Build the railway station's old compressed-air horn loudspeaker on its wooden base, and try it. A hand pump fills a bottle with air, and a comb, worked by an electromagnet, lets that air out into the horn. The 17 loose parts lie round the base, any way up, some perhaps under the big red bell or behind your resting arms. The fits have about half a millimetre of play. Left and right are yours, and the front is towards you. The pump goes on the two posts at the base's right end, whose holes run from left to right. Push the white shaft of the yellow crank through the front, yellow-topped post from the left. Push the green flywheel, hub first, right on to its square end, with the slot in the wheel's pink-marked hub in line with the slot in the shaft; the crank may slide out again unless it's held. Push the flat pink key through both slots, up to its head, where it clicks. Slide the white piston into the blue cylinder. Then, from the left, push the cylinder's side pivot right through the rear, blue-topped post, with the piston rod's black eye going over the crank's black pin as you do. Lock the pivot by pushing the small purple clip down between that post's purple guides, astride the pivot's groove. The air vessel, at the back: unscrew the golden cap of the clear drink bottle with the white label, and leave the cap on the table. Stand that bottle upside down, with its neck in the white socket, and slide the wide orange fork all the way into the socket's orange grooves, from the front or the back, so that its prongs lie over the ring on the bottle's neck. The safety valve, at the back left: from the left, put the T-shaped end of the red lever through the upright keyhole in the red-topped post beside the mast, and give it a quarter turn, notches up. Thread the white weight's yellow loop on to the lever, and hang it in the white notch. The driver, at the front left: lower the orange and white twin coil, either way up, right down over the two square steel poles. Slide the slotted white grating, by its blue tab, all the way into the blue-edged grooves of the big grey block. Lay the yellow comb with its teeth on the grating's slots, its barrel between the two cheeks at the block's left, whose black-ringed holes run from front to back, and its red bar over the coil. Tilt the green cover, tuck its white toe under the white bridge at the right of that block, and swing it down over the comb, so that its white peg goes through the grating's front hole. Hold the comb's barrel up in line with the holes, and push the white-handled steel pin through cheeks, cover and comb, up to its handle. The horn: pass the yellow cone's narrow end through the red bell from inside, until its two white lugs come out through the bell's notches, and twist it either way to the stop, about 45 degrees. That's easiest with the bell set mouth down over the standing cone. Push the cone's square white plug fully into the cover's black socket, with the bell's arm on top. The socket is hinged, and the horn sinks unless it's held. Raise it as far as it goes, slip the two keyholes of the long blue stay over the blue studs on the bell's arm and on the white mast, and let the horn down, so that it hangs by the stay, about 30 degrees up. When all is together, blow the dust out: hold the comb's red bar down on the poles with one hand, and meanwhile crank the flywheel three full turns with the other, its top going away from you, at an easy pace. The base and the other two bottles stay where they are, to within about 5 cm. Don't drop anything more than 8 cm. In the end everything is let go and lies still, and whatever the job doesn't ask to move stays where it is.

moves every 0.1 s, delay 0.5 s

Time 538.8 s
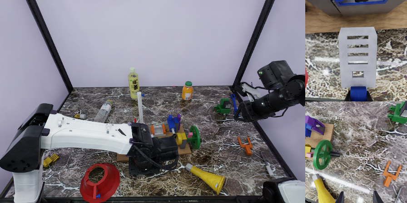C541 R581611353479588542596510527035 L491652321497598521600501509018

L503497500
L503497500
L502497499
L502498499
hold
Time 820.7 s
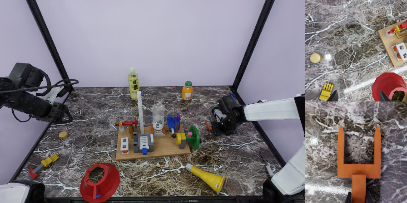C541 R578663375493593536600504509016 L416612353521588543595491470053

R506503512505503496490
R506503512505503496490
R506503511505503496490
R506503511505503496490
R506503511505503496490
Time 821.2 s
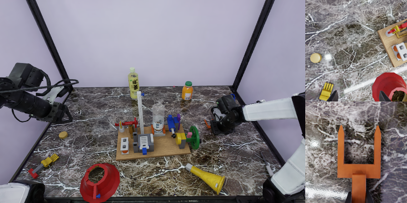C541 R577663377493592539600504509016 L416612353521588543595491470053

R506503511505503496490
R506503511505503496490
R506503510504503496490
R506503510504503496490
R506503510504503496490
R506503510504503496490
R506503510504503496490
R506503510504503496519
R506503510504503496519
R506503510504503496517
R509503509504504495500
R509503508503504496500
R509503507503504496500
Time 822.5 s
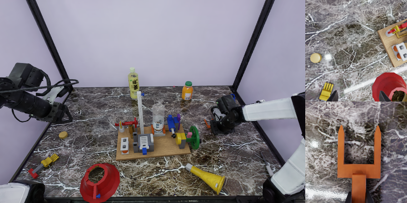C541 R577663377493592540600504509016 L416612353521588543595491470053

R508503505502504496500
R508503503501503497500
R500500500500500500500
hold
hold
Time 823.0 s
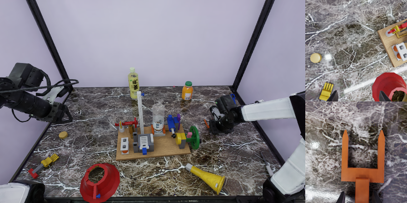C541 R576663379492591541599504510033 L416612353521588543595491470053

hold
R500498499
R500496499
R501494498505500500500
R501492497510500500500
R501491494517500500500
R502490493523501500500
R503490492526501499500
R503489494528501499500
R502489499521501500500
R502489500521501500500
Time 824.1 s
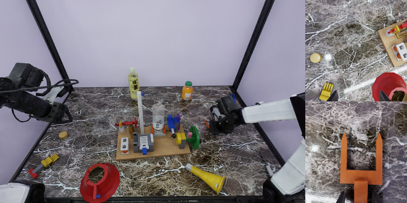C541 R576663379492588547599504509033 L416612353521588543595491470053

R502490499522501500500
R502491498521501499500
R501490500518501499500
R501490503512501499500
R501491502508500498500
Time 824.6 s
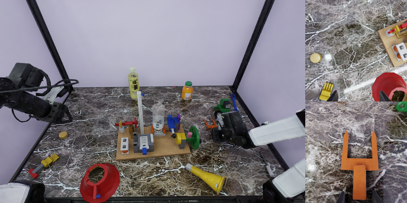C541 R577663375492572569600501510033 L416612353521588543595491470053

R501492503505500498500
R500492503504500498500
R500492503503500498500
R500492503503500498500
R500492503503500498500
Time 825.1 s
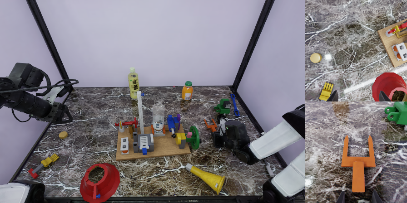C541 R578663374492558581600501509033 L416612353521588543595491470053

R500492503
R500493503
R500493503
R499493503
R498493504
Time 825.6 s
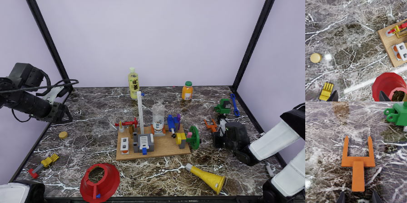C541 R578663374493557582600500509033 L416612353521588543595491470053

R498494504
R498495503
R498496503
R498496503
R498496503
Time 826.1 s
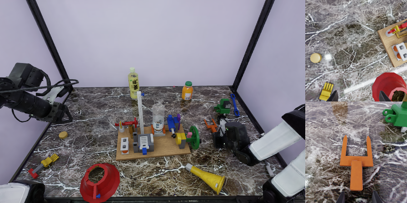C541 R578662374494557582600497509033 L416612353521588543595491470053

R498496503
R498496503
R498497502
R499498502
R499499501
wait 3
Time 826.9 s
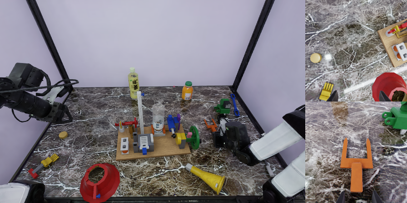C541 R578662374494555583600497509033 L416612353521588543595491470053

hold
R499502503
R499503506499501501500
R499505508
R498506507
R499507507
R500507507
R500505507
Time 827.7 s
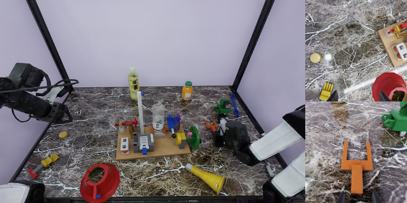C541 R578661375494554584600498509033 L416612353521588543595491470053

R501504505
R502503504
R503503503
R503503503
R502503501
